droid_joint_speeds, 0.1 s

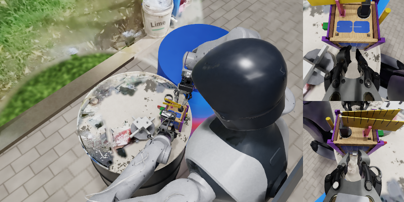R joints 21 -55 -70 -75 -63 -37 -67, 341 -177 56, -36 80 -48, 92 40 -1, 23. L joints 28 -49 6 -121 37 18 -25, 294 -57 53, 32 -73 -61, -91 -40 0, 11. Camera -13 398 1192, 36 -37 -86, -72 -70 0

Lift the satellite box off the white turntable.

[0.29, 0.05, 0.09, -0.01, 0.28, 0.04, 0.45, 0.80, 0.00, 0.00, 0.00, 0.00, 0.00, 0.00, 0.00, 1.00]
